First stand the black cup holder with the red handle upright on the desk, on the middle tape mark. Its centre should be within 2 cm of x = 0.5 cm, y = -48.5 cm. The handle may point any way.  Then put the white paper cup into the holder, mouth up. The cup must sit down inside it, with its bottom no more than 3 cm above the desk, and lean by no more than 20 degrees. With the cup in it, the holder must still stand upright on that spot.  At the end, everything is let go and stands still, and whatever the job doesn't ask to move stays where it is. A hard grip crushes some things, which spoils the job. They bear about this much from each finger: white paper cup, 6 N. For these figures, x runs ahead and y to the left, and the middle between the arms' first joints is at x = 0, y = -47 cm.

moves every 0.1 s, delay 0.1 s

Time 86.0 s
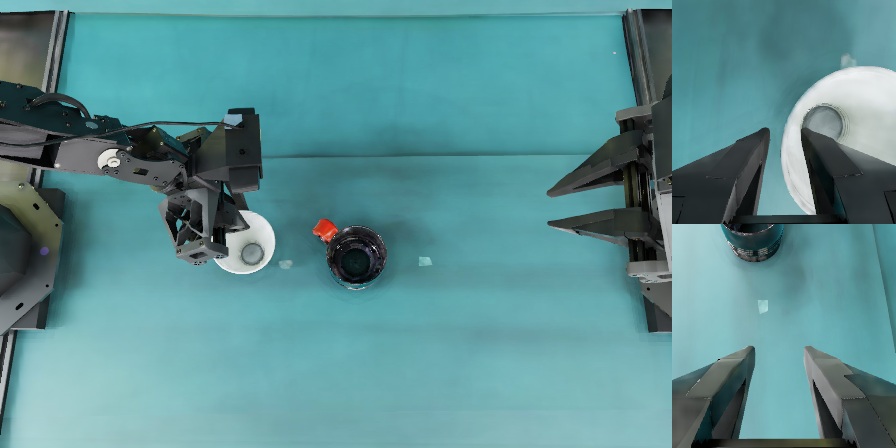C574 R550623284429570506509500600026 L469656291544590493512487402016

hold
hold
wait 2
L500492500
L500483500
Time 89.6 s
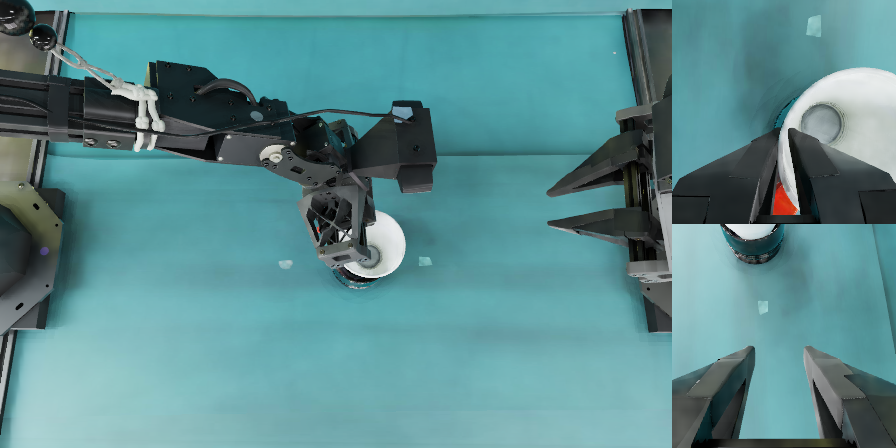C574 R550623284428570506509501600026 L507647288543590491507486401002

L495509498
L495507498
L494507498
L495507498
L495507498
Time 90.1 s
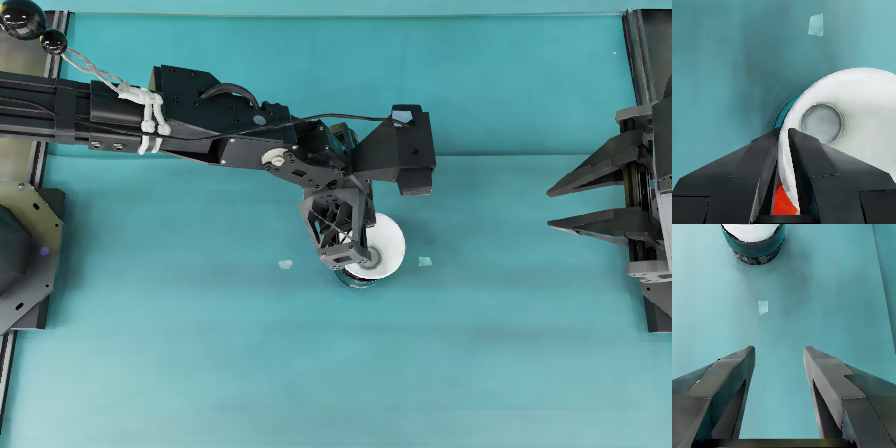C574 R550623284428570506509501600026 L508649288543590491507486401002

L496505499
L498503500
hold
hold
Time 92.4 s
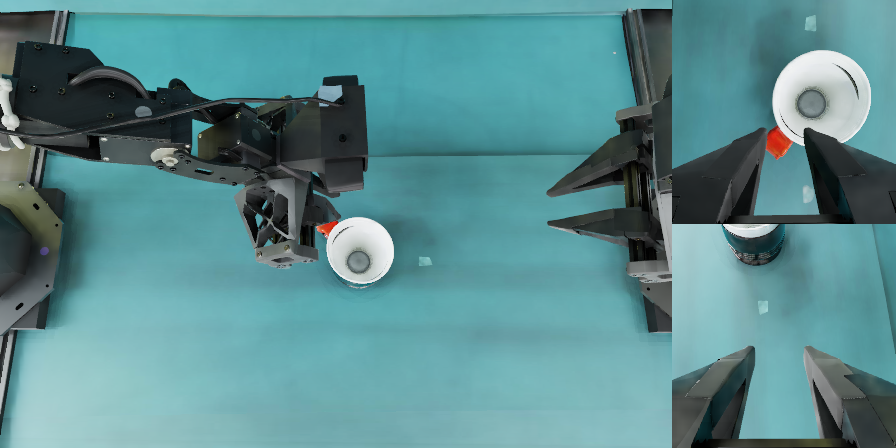C574 R550623284429570506509501600026 L497628287555584501505497400019

L493491501503499496500
L498494501501499497500
L500496500
L500496501
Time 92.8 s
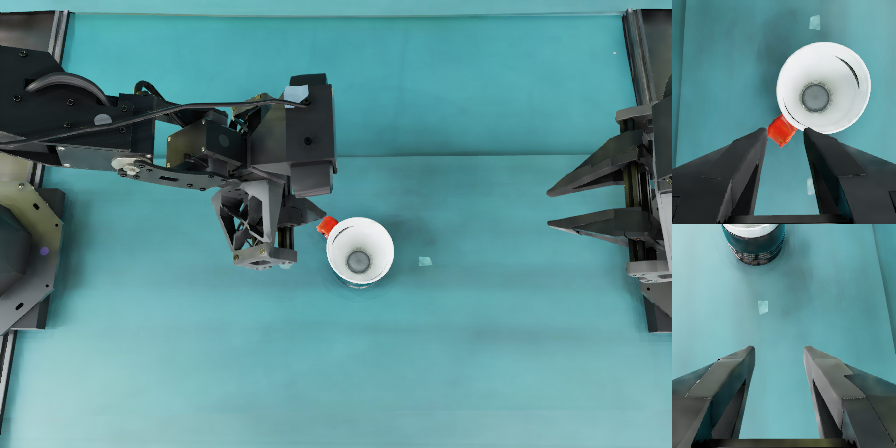C574 R550623284429570506509501600026 L494626287558582503506500400019

L501495501
L501497501
L501497501
hold
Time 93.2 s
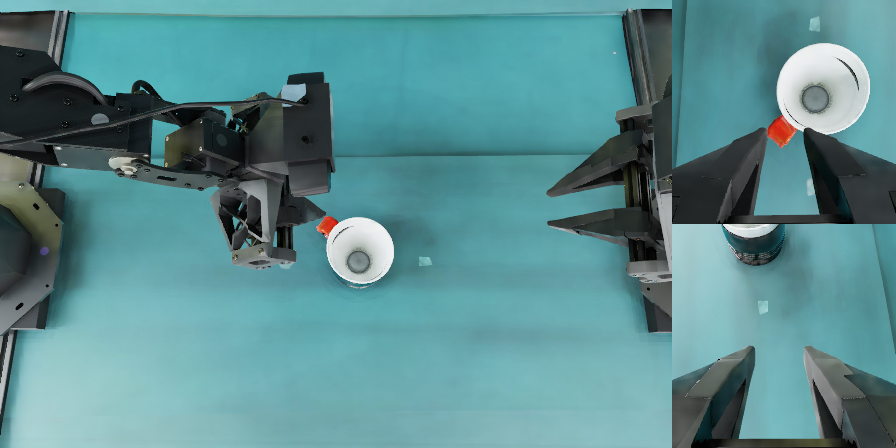C574 R550623284429570506509501600026 L494625287559581503506500400019

hold
hold
hold
hold
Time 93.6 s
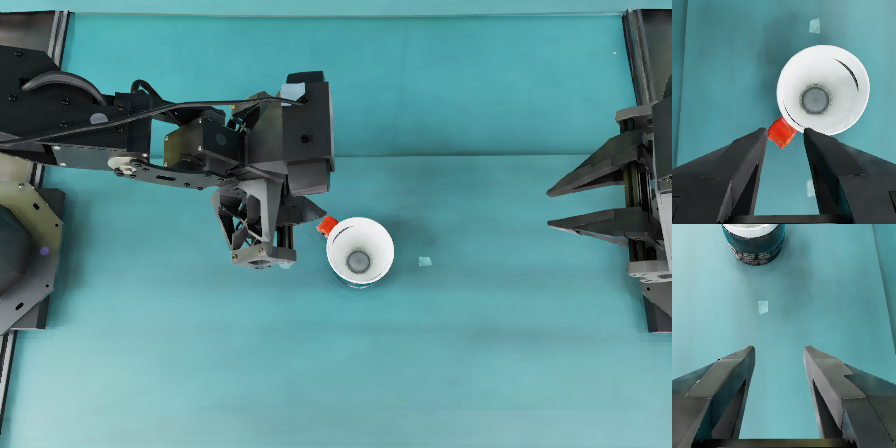C574 R550623284429570506509501600026 L494625287559581503506500400019

hold
hold
hold
hold
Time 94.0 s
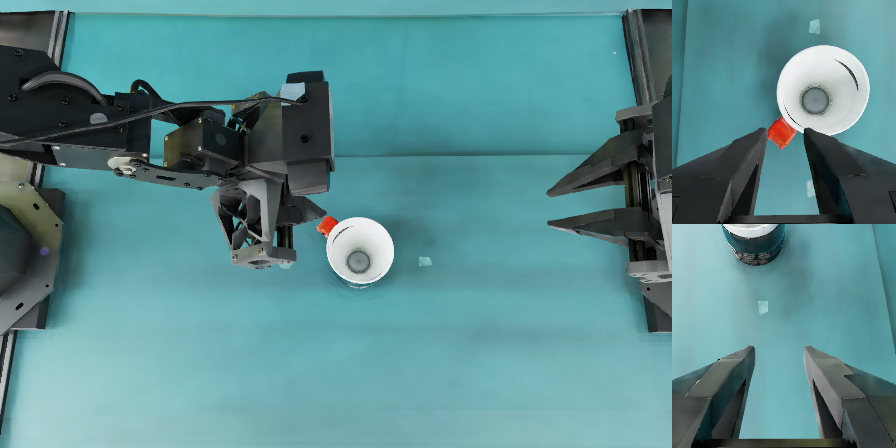C574 R550623284429570506509501600026 L494625287559581503506500400019

hold
hold
hold
hold
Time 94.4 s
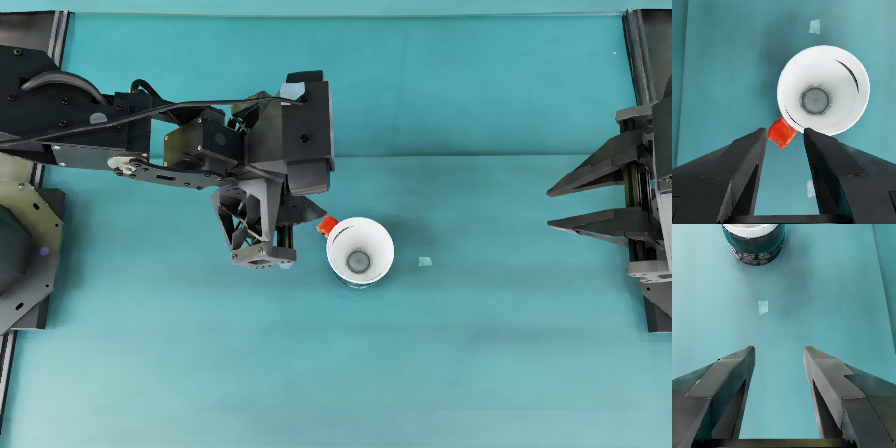C574 R550623284429570506509501600026 L494625287559581503506500400019

done
